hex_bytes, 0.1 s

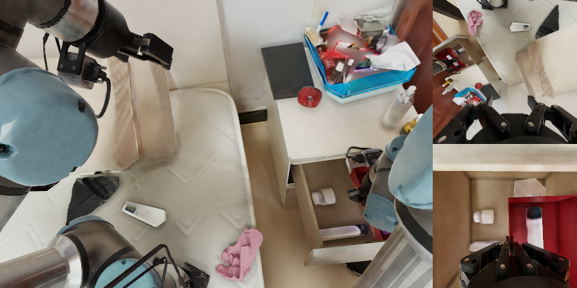R 308 855 276, 0 100 0, 100 0 8, 3. L -183 338 398, 15 88 44, -94 -1 35, 87. Camera 752, -14 85 51, 99 16 0

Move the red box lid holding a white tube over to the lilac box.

80080080080080080083180080080080080080000C
